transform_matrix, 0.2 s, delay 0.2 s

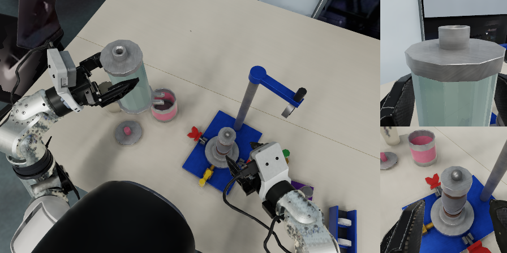R 299 -34 157, 44 79 -43, 87 -49 -1, 56. L 281 210 293, 85 -51 13, -51 -86 0, 64. Camera 92 -37 697, 34 21 -92, 52 -85 0
right matrix: 0.221 0.869 0.443 0.299 0.370 -0.495 0.786 -0.034 0.902 -0.010 -0.431 0.157; gripper: 0.056
left matrix: -0.112 -0.514 0.850 0.281 0.073 -0.857 -0.509 0.210 0.991 0.005 0.133 0.293; gripper: 0.064

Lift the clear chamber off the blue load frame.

right matrix: 0.215 0.863 0.457 0.304 0.374 -0.505 0.778 -0.026 0.902 0.003 -0.432 0.153
left matrix: -0.116 -0.388 0.914 0.272 0.060 -0.922 -0.384 0.269 0.991 0.010 0.130 0.292; gripper: 0.050
